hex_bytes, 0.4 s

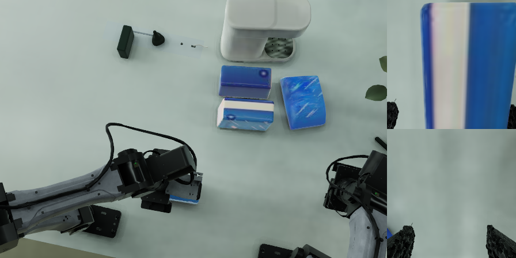R 351 1004 87, 2 96 27, -24 26 -94, 63. L -61 979 87, 21 98 2, -17 5 -98, 93. Camera 1072, 0 98 22, 100 0 0

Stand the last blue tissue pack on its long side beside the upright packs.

8008008008008008005627FB8037F87F67FC7F1000
